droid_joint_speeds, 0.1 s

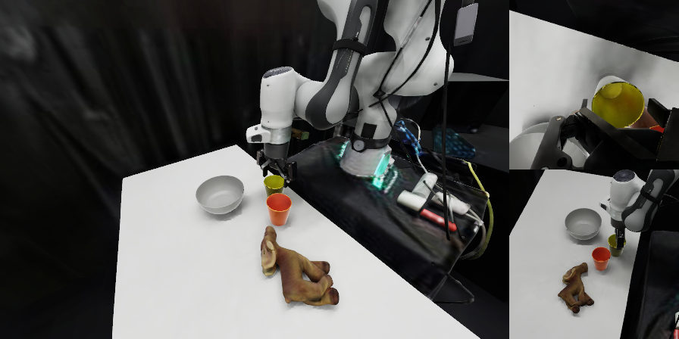R joints -6 5 -7 -159 -2 164 -27, 369 -84 83, 0 -1 -100, -27 96 -1, 89. Camera 658 283 456, -41 -72 -57, -85 52 -5

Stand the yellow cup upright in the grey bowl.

[-0.01, 0.10, 0.02, 0.02, 0.04, 0.08, -0.03, 0.00]
